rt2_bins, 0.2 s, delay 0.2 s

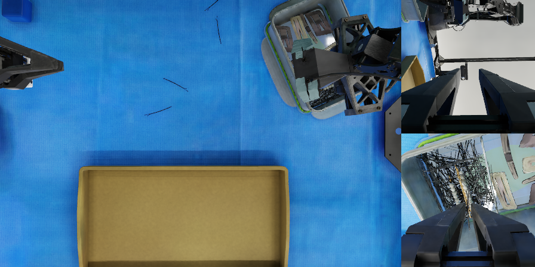R 109 -257 74, 1 2 -100, 99 16 2, 1. L 96 189 228, 2 -100 0, 0 0 100, 18. Camera 3 0 699, 0 -2 -100, 0 -100 2

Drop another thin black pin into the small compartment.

0 128 128 128 128 128 128 255 128 128 128 128 128 128 173
